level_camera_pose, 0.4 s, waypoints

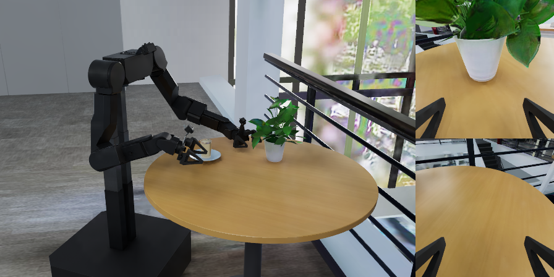R -22 641 1547, 93 34 -16, -17 0 -99, 99. L 233 749 1987, 63 10 -77, -77 2 -63, 99. Camera 797, 0 34 94, 100 0 0
R495660637593534484483500401099 L558687747563510423423502437099

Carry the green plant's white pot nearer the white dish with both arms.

R495660637593533484483500401100 L581689723565508424424500435100
